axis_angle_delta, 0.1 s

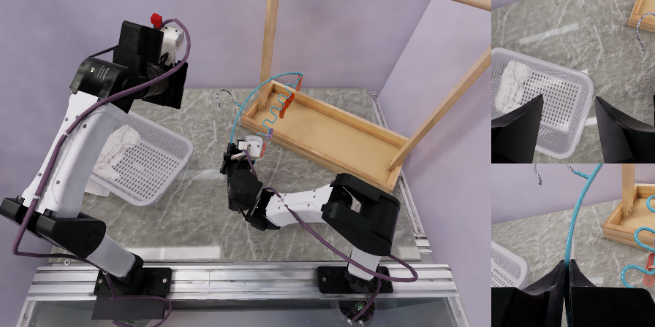R 327 36 202, 100 8 4, 8 -96 -25, 5. L 375 191 354, 76 -7 -64, -21 -97 -15, 59. Camera -123 11 850, 52 -2 -86, -1 -100 2

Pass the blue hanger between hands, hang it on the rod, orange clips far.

right position: 3.4 -1.7 5.3; rotation: 0.93 -0.32 -0.18 14.6; gripper: 0.0
left position: -0.6 2.0 1.6; rotation: -0.65 -0.72 0.24 4.8; gripper: 5.9
